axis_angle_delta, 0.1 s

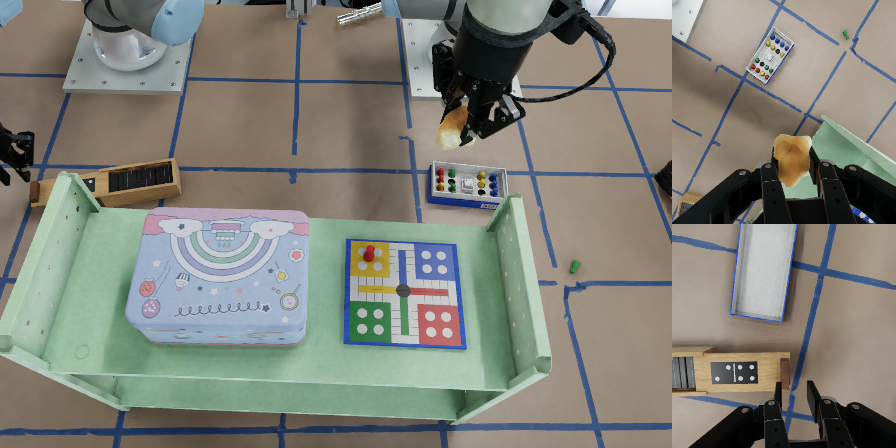R 398 -470 89, 0 1 -100, 21 -98 0, 30. L 475 220 326, -1 0 -100, 86 51 -1, 33. Camera 889 38 807, -49 5 -87, 1 100 5

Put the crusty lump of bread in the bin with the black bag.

right position: 0.0 0.0 0.0; gripper: 2.9
left position: -2.3 10.5 -2.5; rotation: 0.00 -0.14 -0.99 4.7; gripper: 0.0
